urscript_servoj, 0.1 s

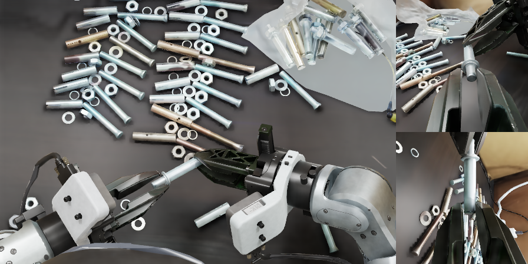R joints -30 -20 4 19 -35 -57 48, 269 -9 89, 24 91 -35, 52 19 83, 10. L joints 0 44 -21 -24 -28 3 -21, 235 42 96, 59 -78 -20, -80 -60 1, 12. Camera 85 -19 759, 31 3 -95, 9 -100 0
servoj([-0.5321, -0.3462, 0.0767, 0.3273, -0.6189, -0.9968, 0.8392]) # right
rq_move(223) # right
servoj([0.0048, 0.7699, -0.3714, -0.4270, -0.4863, 0.0531, -0.3662]) # left
rq_move(218) # left

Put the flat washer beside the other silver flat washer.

servoj([-0.5336, -0.3428, 0.0745, 0.3339, -0.6220, -0.9939, 0.8348]) # right
rq_move(255) # right
servoj([0.0301, 0.7892, -0.3506, -0.4413, -0.4967, 0.0436, -0.3749]) # left
rq_move(240) # left
